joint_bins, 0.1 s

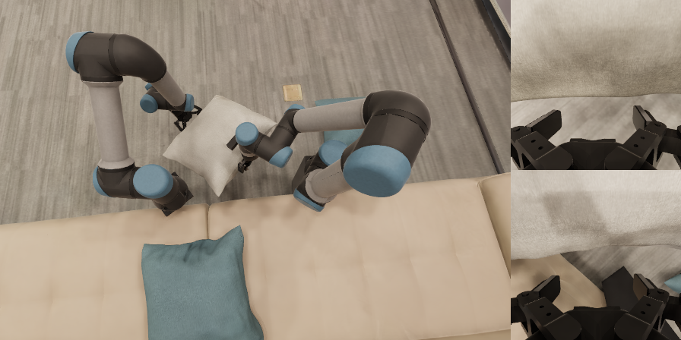R joints -210 -98 150 -139 -93 7, 84 -37 457, 1 -7 -100, 67 -74 6, 85. L joints -134 -41 119 -137 -130 138, 375 212 278, -53 -54 -66, -68 73 -6, 85. Camera -294 10 1534, 30 -5 -95, -15 -99 0

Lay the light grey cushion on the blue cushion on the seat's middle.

131 126 127 131 127 133 255 126 126 128 129 128 128 255
